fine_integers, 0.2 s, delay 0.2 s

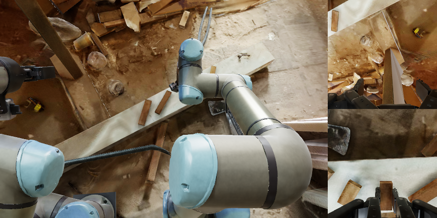R 480 -150 129, 1 -3 -100, -36 93 -3, 20. L 381 293 512, 50 0 -87, -1 100 0, 87. Camera 75 -1 1067, 32 -6 -95, -7 -100 4
47960,-14972,12935,-5778,30862,-437,2050,38092,29340,51242,-98,26223,-2,8716

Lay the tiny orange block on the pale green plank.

47846,-15012,10916,-5708,30898,-398,37,38094,29340,51243,-97,26223,-2,8720
